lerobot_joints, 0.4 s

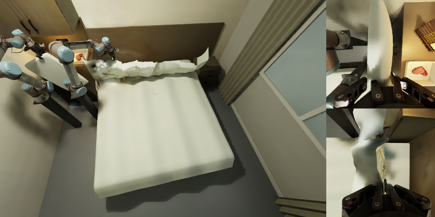R joints -136 -103 -101 -60 92 50, 317 -712 532, 11 -7 -99, 99 -8 11, 9. L joints -87 -68 -113 -90 79 99, 336 40 646, -1 -19 -98, 100 -8 0, 45. Camera -1200 -976 1695, 49 -15 -86, -22 -97 4
{"right_j1.pos": -136.1, "right_j2.pos": -102.7, "right_j3.pos": -100.7, "right_j4.pos": -59.6, "right_j5.pos": 92.2, "right_j6.pos": 49.8, "right_grip.pos": 10, "left_j1.pos": -86.8, "left_j2.pos": -67.7, "left_j3.pos": -113.3, "left_j4.pos": -89.9, "left_j5.pos": 79.5, "left_j6.pos": 98.7, "left_grip.pos": 51}

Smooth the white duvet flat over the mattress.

{"right_j1.pos": -123.7, "right_j2.pos": -118.3, "right_j3.pos": -86.6, "right_j4.pos": -59.6, "right_j5.pos": 84.3, "right_j6.pos": 61.5, "right_grip.pos": 0, "left_j1.pos": -86.8, "left_j2.pos": -67.7, "left_j3.pos": -113.3, "left_j4.pos": -89.9, "left_j5.pos": 79.5, "left_j6.pos": 98.7, "left_grip.pos": 7}
